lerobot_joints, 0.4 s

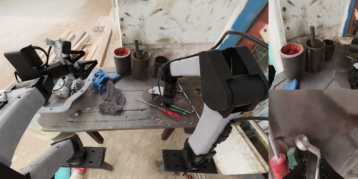R joints 13 104 60 -52 6 -53, 273 -185 18, -8 -13 -99, 92 -40 -2, 18. L joints 21 56 39 6 63 9, 308 188 301, 74 -67 -10, -67 -74 2, 94. Camera -67 -17 575, 62 4 -78, 4 -100 -2
{"right_j1.pos": 13.4, "right_j2.pos": 104.1, "right_j3.pos": 60.2, "right_j4.pos": -52.1, "right_j5.pos": 6.2, "right_j6.pos": -53.2, "right_grip.pos": 19, "left_j1.pos": 21.3, "left_j2.pos": 56.0, "left_j3.pos": 38.7, "left_j4.pos": 5.6, "left_j5.pos": 62.5, "left_j6.pos": 9.3, "left_grip.pos": 100}

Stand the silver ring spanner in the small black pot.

{"right_j1.pos": 13.9, "right_j2.pos": 104.7, "right_j3.pos": 60.0, "right_j4.pos": -49.9, "right_j5.pos": 5.9, "right_j6.pos": -52.2, "right_grip.pos": 19, "left_j1.pos": 21.3, "left_j2.pos": 56.0, "left_j3.pos": 38.7, "left_j4.pos": 5.6, "left_j5.pos": 62.5, "left_j6.pos": 9.3, "left_grip.pos": 100}
